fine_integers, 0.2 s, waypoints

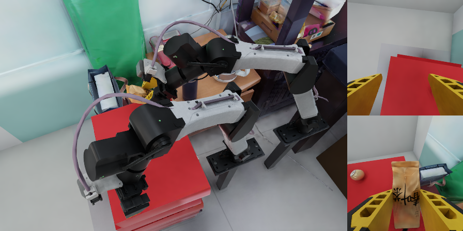R 191 404 323, 21 81 -54, 97 -25 0, 44. L -52 557 327, -6 48 -88, 99 13 0, 90. Camera -241 468 916, 48 -16 -86, -38 -92 -4
19130,40387,32277,-18473,-14371,-10077,4400,-5156,55719,32668,-17986,-20521,-4672,8957

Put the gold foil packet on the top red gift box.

15534,42652,33125,-16523,-15431,-9562,4068,-5191,55684,32716,-17925,-20593,-4707,8984
